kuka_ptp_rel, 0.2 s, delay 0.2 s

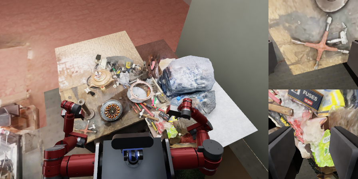R joints 150 -71 47 109 69 -123 -96, 335 -336 204, 3 11 -99, -24 -96 -12, 37. L joints -114 -88 106 -117 -10 139 -24, 378 444 159, 1 2 -100, 3 -100 -2, 78. Camera -87 0 1315, 53 -3 -85, -6 -100 0

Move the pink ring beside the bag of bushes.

R: PTP_REL {A1 1.92, A2 -0.73, A3 -7.63, A4 -5.14, A5 -1.46, A6 11.04, A7 7.22}
R: GRIP(36.2)
